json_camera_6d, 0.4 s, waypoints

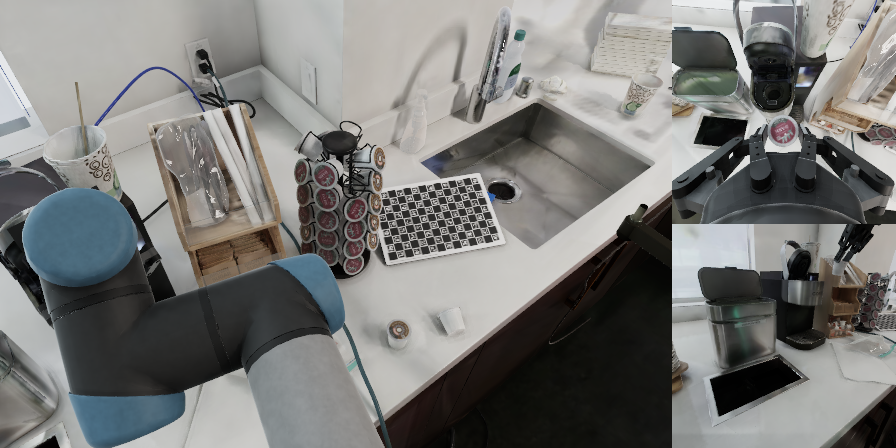R -295 89 612, -36 28 89, 73 -51 46, 47. Camera 886, 0 -67 -75
{"arm": {"position": [-0.295, 0.089, 0.612], "rotation": [-0.582, -0.813, 0.026, 0.731, -0.508, 0.456], "gripper": 0.047}}

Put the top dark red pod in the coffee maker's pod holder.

{"arm": {"position": [-0.348, 0.094, 0.605], "rotation": [-0.630, -0.769, 0.107, 0.716, -0.522, 0.464], "gripper": 0.025}}
